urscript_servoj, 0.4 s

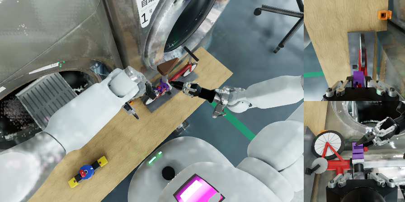R joints -41 0 -57 112 -25 -6 57, 389 -283 407, 88 48 -5, 6 0 100, 25. L joints -45 -85 92 -89 92 -32 -23, 413 -201 411, -4 -47 -88, 100 -7 -1, 25. Camera 203 13 1180, 23 -20 -95, -66 -75 0
servoj([-0.7183, 0.0040, -0.9884, 1.9473, -0.4289, -0.1004, 0.9904]) # right
rq_move(189) # right
servoj([-0.7905, -1.4774, 1.6006, -1.5538, 1.6084, -0.5545, -0.3932]) # left
rq_move(189) # left

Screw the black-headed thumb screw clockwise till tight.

servoj([-0.6583, -0.1793, -0.9048, 2.1155, -0.2306, 0.0685, 0.6202]) # right
rq_move(234) # right
rq_move(230) # left
